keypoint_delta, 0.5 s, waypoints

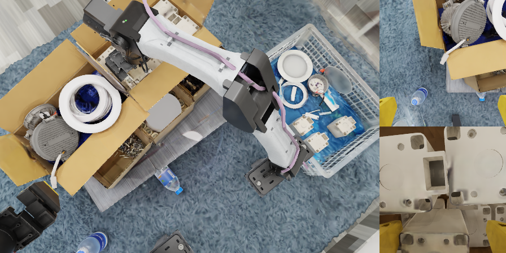R -156 628 301, -22 96 19, 73 3 68, 79. L -299 436 -66, -29 88 36, 80 2 60, 94. Camera 996, 0 98 18, 100 0 0

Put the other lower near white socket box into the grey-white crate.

R502494497498500500505499505 L500500500
